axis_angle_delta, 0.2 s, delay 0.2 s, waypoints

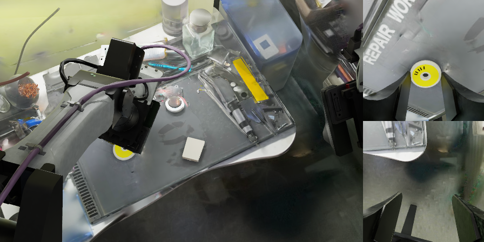R 285 -259 174, 55 15 -83, 26 -97 0, 75. L 355 110 18, 19 -12 -97, -50 -87 1, 45. Camera 53 35 806, 39 -4 -92, -11 -99 0

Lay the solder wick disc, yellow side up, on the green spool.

right position: 0.0 0.0 0.0; rotation: -0.54 -0.12 -0.83 0.5; gripper: 7.5
left position: -2.1 1.9 7.3; rotation: -0.12 -0.57 -0.81 0.5; gripper: 3.4
